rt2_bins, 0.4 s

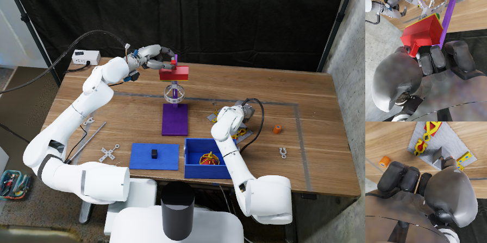R 589 -182 83, 26 22 -94, -66 75 -1, 56, tips 5 -128 241, 9 -198 245, 17 -136 140, 37 -141 133, 51 -143 120. L 574 97 414, 10 -76 -64, 99 13 0, 17, tips -34 150 235, -33 174 236, -8 145 143, 13 145 141, 30 153 122. Camera -339 -14 1292, 59 5 -81, 9 -100 1

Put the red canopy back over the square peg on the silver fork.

0 128 128 128 128 128 128 100 128 128 128 128 128 128 128 128 128 128 128 128 128 128 128 128 128 121 128 128 128 255 128 128 128 128 128 128 128 128 128 128 128 128 128 128 128
